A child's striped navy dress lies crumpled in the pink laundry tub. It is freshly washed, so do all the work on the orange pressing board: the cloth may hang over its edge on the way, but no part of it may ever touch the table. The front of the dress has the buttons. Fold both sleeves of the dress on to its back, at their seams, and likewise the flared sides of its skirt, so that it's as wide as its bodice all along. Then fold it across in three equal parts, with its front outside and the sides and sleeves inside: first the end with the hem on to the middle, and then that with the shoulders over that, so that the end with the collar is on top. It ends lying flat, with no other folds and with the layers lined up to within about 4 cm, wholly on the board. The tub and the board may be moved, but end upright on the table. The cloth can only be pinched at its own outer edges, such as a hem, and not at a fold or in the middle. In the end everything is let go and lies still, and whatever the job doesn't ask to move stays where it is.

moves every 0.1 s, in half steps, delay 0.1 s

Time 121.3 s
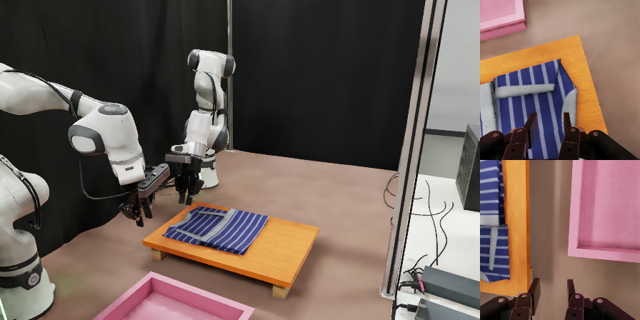C519 R429632489508598519458521412035e307536491 L448652558483589459421513560034e468531680

L479502503511506510500
L479502503511506510500
L481502505511504510500
L481502505511504510500
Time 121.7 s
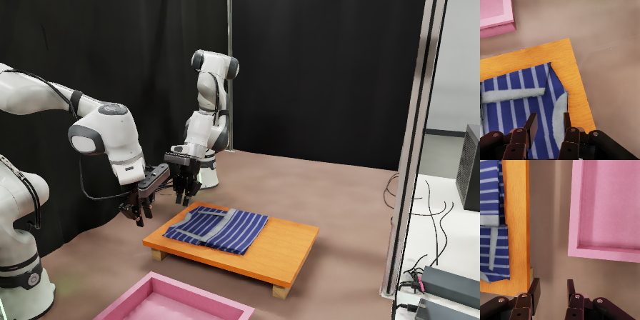C519 R429632489508598519458521412035e307536491 L445652558477590463422506563034e472532679

L487500504509502507500
L493500505507502505500
L497500504
L501500506
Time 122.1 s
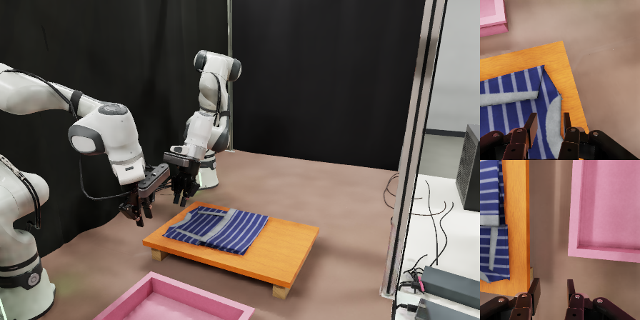C519 R429632489508598519458521412035e307536491 L442652558473590466423501564034e475533678

L501500506
L503500507
L503498505
L504498503
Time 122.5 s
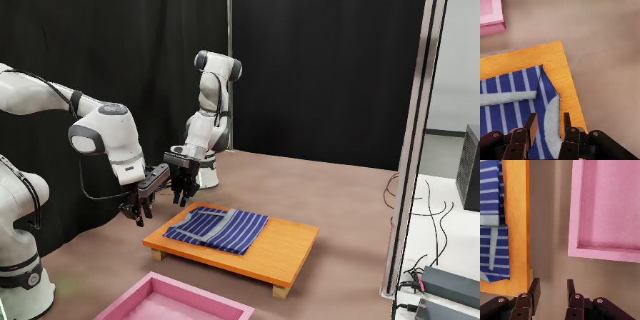C519 R429632489508598519458521412035e307536491 L442652558472590467423499564034e475533678

L504498503
L504498503
L504500503
hold
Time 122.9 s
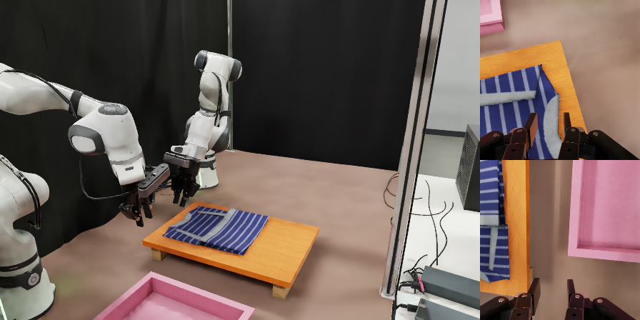C519 R429632489508598519458521412035e307536491 L442652558471590468423499564034e475533678

hold
hold
hold
hold
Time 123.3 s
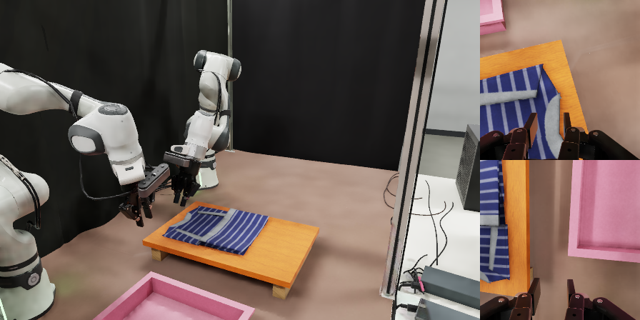C519 R429632489508598519458521412035e307536491 L443652558472591468423499564034e474533678

hold
L500504502
L500504502
L499534504500502500500
L499562504500504500500
L499580504498506500500
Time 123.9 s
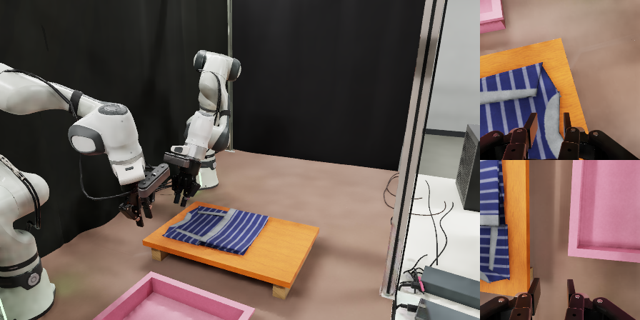C519 R429632489508598519458521412035e307536491 L443653559473591469423499564034e475533677

L494584497496506501500
L489580494495504503500
L487568492497504504500
L485558490
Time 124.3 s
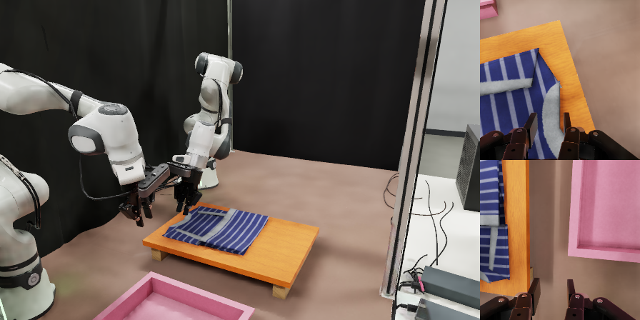C519 R429632489508598519458521412035e307536491 L444663560474592469425501566034e477536672

L485548490
L488534488
L488530488
L488528488
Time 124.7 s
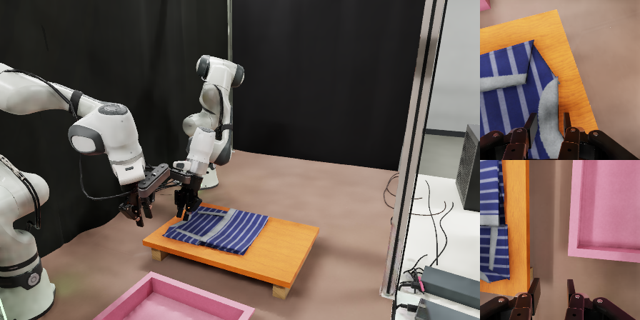C519 R429632489508598519458521412035e307536491 L444669561473592470426500567034e478539669

L488524488
L486520488
L486506488
L488492488
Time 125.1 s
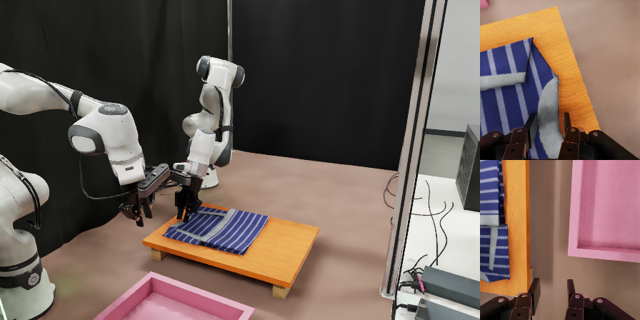C519 R429632489508598519458521412035e307536491 L444670561473592470426501567034e479539668

L488494488
L487496492
L488502496
L490504498
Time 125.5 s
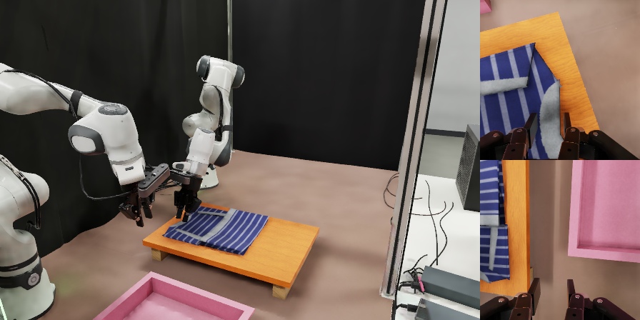C519 R429632489508598519458521412035e307536491 L444669559473591469426501567034e478539668

L492506499
L492506499
L492506499
L492508499
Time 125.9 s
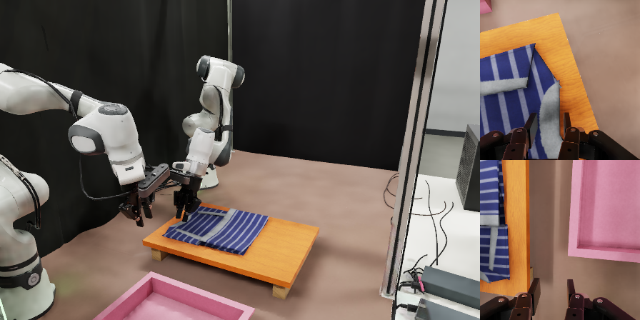C519 R429632489508598519458521412035e307536491 L443669559473591469426501567034e479539668

L494508499499500504466
L496506497499500504466
L499504496498500502468
L499500494498500502478
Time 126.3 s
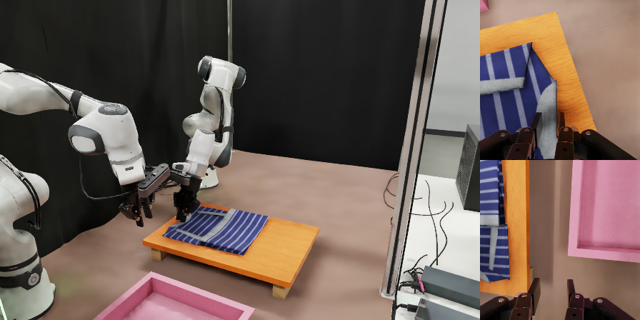C519 R429632489508598519458521412035e307536491 L443670560472591469425499567018e480540667

L499498496498500500487
L501498496498500500489
L500498498498500500489
L500498498500500498489
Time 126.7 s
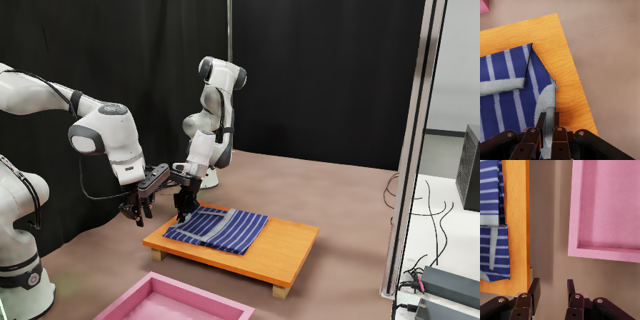C519 R429632489508598519458521412035e307536491 L443670559471590468425500566011e481541667

hold
hold
hold
hold
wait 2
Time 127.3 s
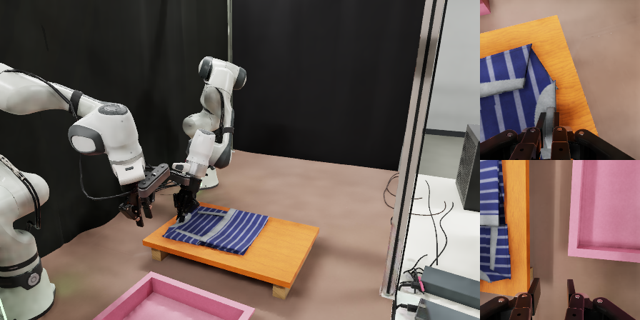C519 R429632489508598519458521412035e307536491 L442670559471590468425500567011e481541667

L506502503
L506500503
L506500503
L503500505
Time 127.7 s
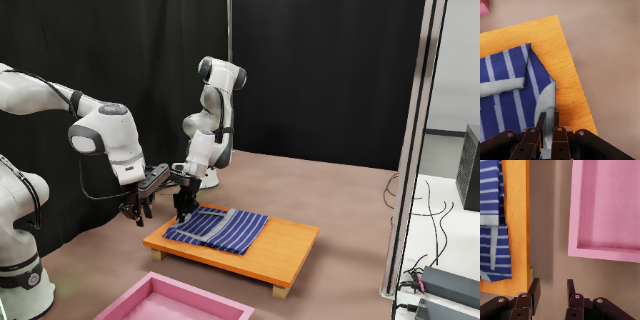C519 R429632489508598519458521412035e307536491 L442670559472590468425500567011e480541667

L501498504
L501498504
hold
hold
